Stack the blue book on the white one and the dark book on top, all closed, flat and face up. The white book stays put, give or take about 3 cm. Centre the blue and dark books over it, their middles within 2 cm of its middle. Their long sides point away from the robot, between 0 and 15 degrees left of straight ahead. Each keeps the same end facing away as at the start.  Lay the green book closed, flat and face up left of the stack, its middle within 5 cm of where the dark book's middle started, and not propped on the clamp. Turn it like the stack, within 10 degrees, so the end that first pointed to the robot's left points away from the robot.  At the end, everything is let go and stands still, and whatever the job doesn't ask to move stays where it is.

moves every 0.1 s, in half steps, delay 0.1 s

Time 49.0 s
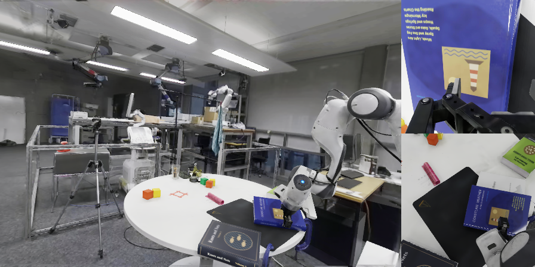C504 R618624499512577563486564424087e647475423

R493524534
R491520530
R491516526
R489514524
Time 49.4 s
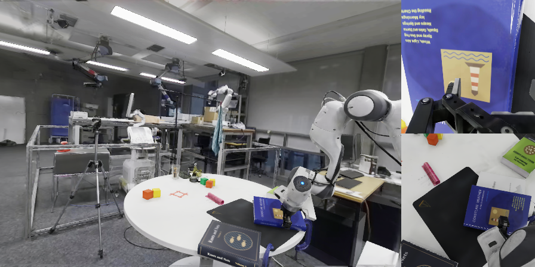C504 R619626501512577563485564425087e646476425

R491512522
R491512522
R491512520
R492510512
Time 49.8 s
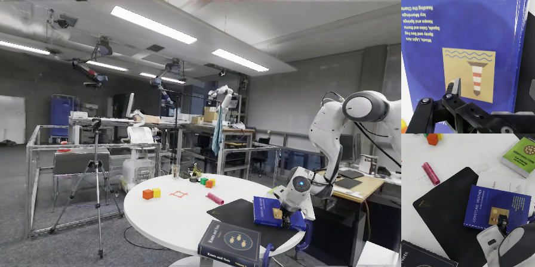C504 R618626503512577563485564425087e645477426

R494508506
R496502500
hold
R500496498
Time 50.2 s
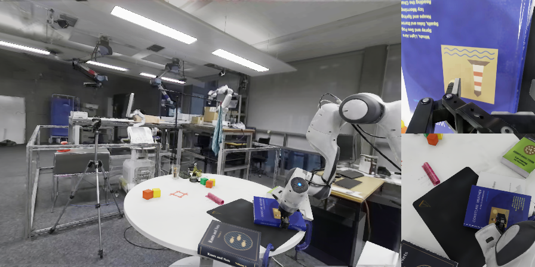C504 R617628504512577563486564425087e644478427

R502496498
R502496498
R502496498
R502496498
R502496498
R502496498
R502496498
R502496498
R502496498
R502496498
R502496498
R502496498
R504496498
R504498498
hold
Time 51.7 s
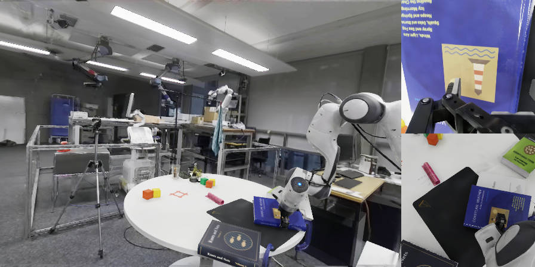C504 R617627504512577563486564425087e644478427

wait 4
R500502504
R502504506
R504508514
R507512520
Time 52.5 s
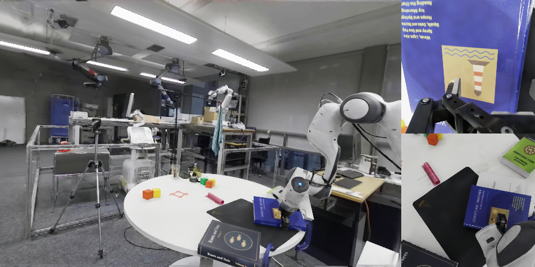C504 R618627504512577563486564425087e645478427

R507512526
R503514532
R499514536498500500500
R497516538
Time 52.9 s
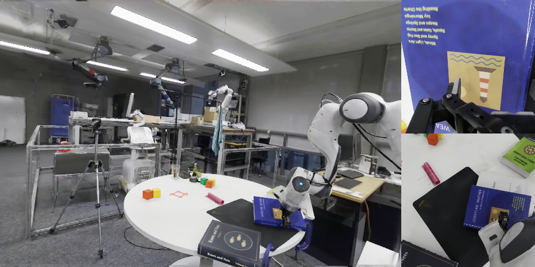C504 R620627506512577563486564425087e646478428

R495514538496498500500
R497510542496498500500
R497506544496498498500
R497502546496498498500
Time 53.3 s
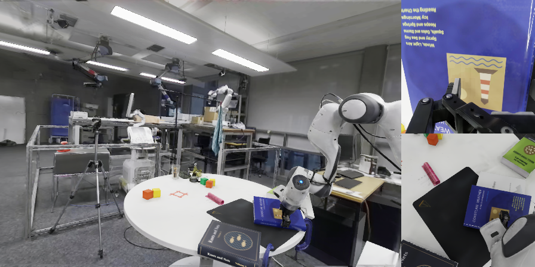C504 R620627506511579560484561423087e646478429

R497496548494498498500
R497490550494500498500
R499480554490500498500
R500472558488500498500
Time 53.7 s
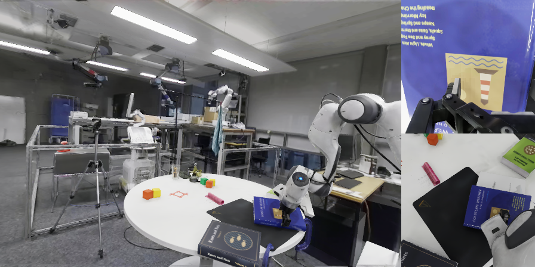C504 R620628506510583556485556419087e647478430

R502464562488500500500
R502458566488500502500
R502452570492502502500
R502450572494504502500
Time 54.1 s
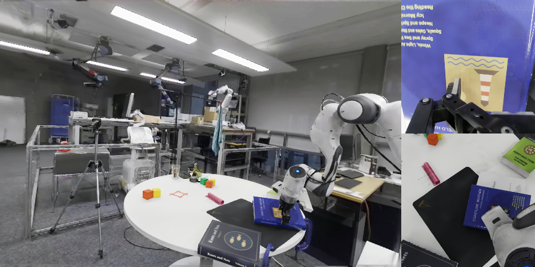C504 R620627508509588546484547413087e649478432

R498456574498508500500
R496464572502514500500
R496474572504518498500
R496482574508522496500
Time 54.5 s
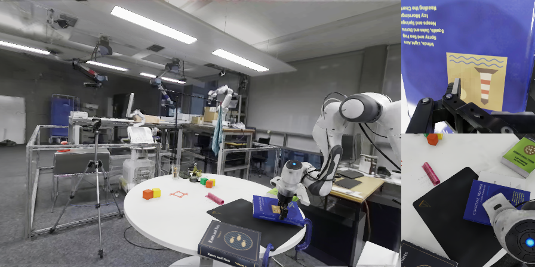C504 R620623513509590543478544413087e652477432

R494488580508524494500
R494492584508526494500
R494496586506528494500
R496502588504528494500
